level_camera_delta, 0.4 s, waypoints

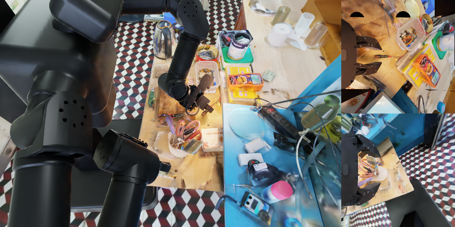R -46 717 232, 37 91 20, -82 21 54, 96. L 182 840 558, 35 87 36, 72 0 -69, 48. Camera 929, 0 85 52, 100 0 0

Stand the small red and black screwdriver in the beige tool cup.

R500500500500500500501 L502505502500500500501
